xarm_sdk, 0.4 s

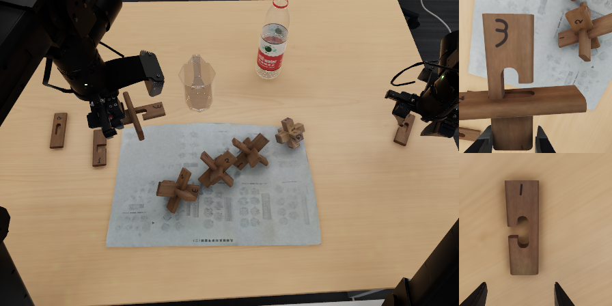R 387 -435 59, 10 -7 -99, -51 -86 0, 45. L 343 164 193, 2 -12 -99, -96 -28 2, 28. Camera -1 4 704, 46 -5 -88, -5 -100 3
right.set_servo_cartesian([387.4, -434.8, 58.5, 179.7, -7.1, -30.7])
right.set_gripper_position(436)
left.set_servo_cartesian([342.6, 164.4, 193.2, 179.1, -6.9, -73.4])
left.set_gripper_position(271)

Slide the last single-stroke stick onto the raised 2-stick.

right.set_servo_cartesian([383.8, -433.7, 31.6, 179.8, -7.2, -30.8])
right.set_gripper_position(443)
left.set_servo_cartesian([342.6, 164.4, 193.3, 179.1, -6.9, -73.4])
left.set_gripper_position(0)
